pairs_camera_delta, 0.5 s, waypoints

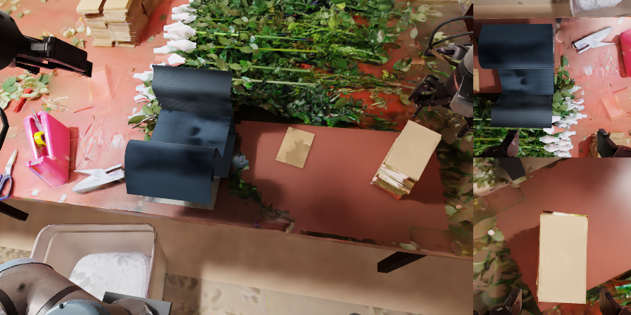R 429 -72 653, 9 46 88, -81 -48 33, 88. L -274 -141 483, 17 1 99, -98 -11 17, 87. Camera 757, -9 -48 -87

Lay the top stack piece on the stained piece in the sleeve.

R: position x=-5 y=+5 z=+13 rotation rx=-1.0 ry=+0.6 rz=+0.6
